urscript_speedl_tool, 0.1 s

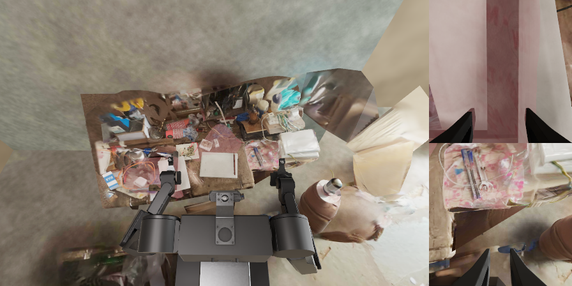R 303 1145 578, 0 75 66, 100 1 -2, 19. L -243 1200 587, -4 92 39, 100 2 5, 47. Camera 1275, -1 83 56, 100 2 0

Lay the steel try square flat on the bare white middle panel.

speedl(in_tool([0.000, 0.000, 0.000, 0.00, 0.00, 0.00]), a=5) # right
rq_move(205) # right
speedl(in_tool([-0.013, 0.020, 0.021, -0.09, -0.02, -0.07]), a=5) # left
rq_move(132) # left
